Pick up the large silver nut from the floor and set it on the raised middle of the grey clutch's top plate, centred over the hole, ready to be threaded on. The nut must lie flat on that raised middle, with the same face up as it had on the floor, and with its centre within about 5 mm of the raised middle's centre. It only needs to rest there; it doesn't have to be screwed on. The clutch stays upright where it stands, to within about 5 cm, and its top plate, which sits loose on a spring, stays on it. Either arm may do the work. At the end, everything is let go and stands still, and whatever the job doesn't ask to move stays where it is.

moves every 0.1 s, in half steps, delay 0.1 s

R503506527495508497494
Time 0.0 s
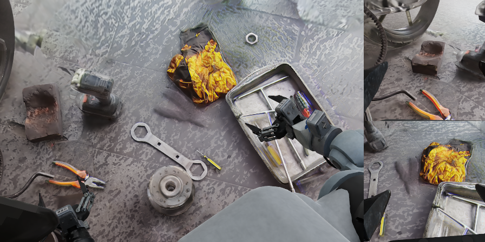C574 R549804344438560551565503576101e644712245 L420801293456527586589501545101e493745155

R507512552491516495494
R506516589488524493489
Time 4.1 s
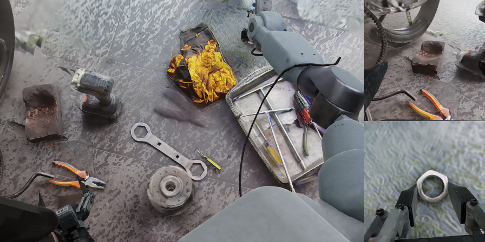C574 R558859422500594534600501497038e583736325 L420801293456527586589501545101e493745155

R504500498498500499463
R504500498
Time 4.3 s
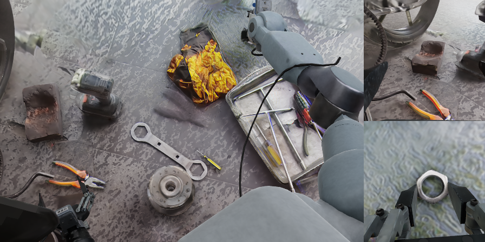C574 R558859422500594534600501497038e583736325 L420801293456527586589501545101e493745155

hold
hold
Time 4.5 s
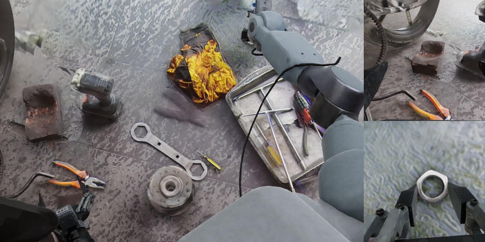C574 R558859422500594534600501497038e583736325 L420801293456527586589501545101e493745155

hold
R497474489
R491448479
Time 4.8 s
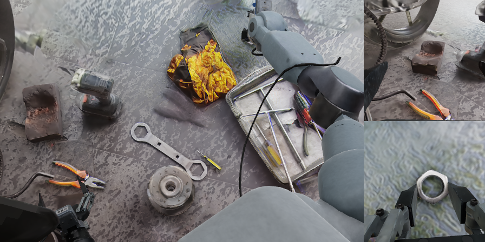C574 R559858421501594534600500497038e584736324 L420801293456527586589501545101e493745155

R462424455503490502490
R436412428502482504490
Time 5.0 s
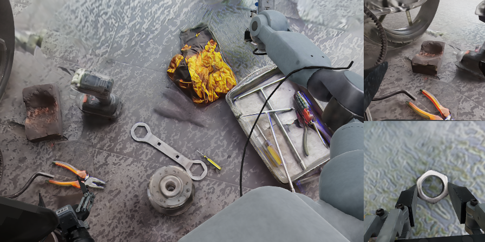C574 R560852418503594533600498496038e592737321 L420801293456527586589501545101e493745155

R425420403501476505490e599476465
R422424399502472504490e588464480
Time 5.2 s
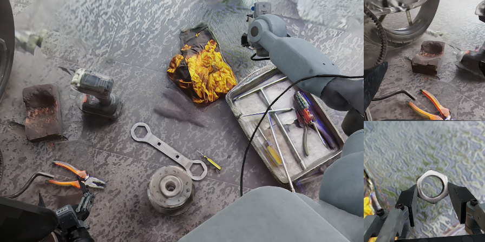C574 R555844410500594533600499502038e602736317 L420801293456527586589501545101e493745155

R427436391502470501490
R421444385500470504490
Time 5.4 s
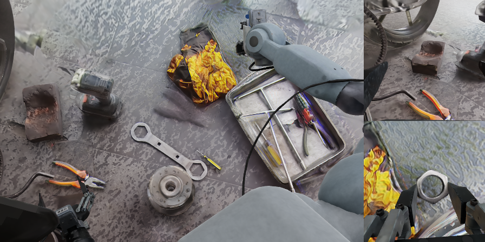C574 R549837400498594534599499511038e611732315 L420801293456527586589501545101e493745155

R427450383500472504490
R428452384501472503490e537466501
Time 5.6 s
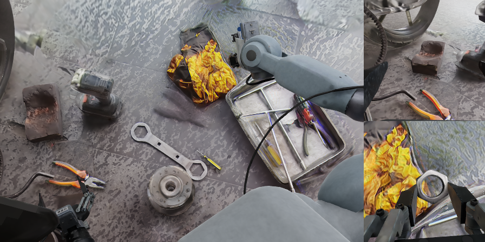C574 R541831386493594533597499523038e617729313 L420801293456527586589501545101e493745155

R426456381499472502490e527466509
R429458383499470502490
